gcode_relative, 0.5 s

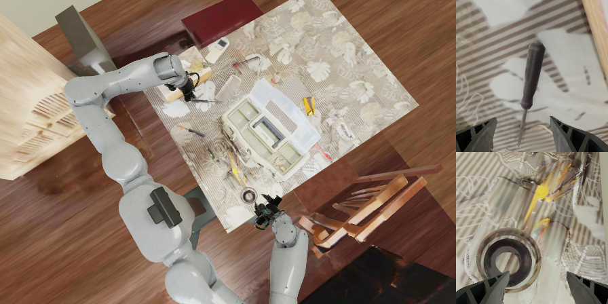R 329 -147 113, 1 63 -77, 93 29 24, 40. L 357 427 101, 23 -19 -95, 43 90 -8, 38. Camera 216 -70 1213, 10 16 -98, 84 -55 0

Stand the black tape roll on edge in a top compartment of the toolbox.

T1 G91 G1 X-4.3 Y-6.8 Z-13.7 A-1.3 B0.1 C1.8 S41.2
T2 G91 G1 X4.6 Y1.7 Z-5.5 A4.1 B-0.2 C-6.4 S37.6
